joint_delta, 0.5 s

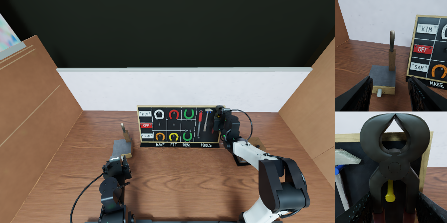R joints 6 99 58 22 5 3, 514 -222 217, 95 -1 -32, -1 -100 -1, 48. L joints 11 14 16 -11 -1 0, 237 306 240, 96 23 -15, 24 -97 -1, 41. Camera -44 65 849, 69 3 -72, 2 -100 -2

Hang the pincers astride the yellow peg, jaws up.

R498511489502489497464 L500500500500500500501
